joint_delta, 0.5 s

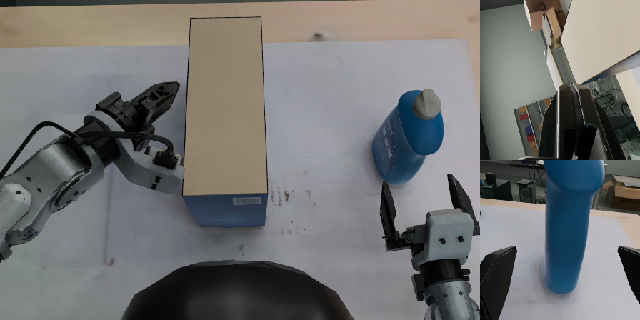R joints -6 -39 30 19 35 -36 -8, 297 -221 100, 99 10 -12, 11 -99 6, 79. L joints -56 72 -56 -8 25 -4 -5, 372 97 216, 74 -59 -33, -14 34 -93, 0. Camera 80 10 784, 34 1 -94, 2 -100 0

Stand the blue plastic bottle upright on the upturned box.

R505505496508534501525501 L495500505495493502496500
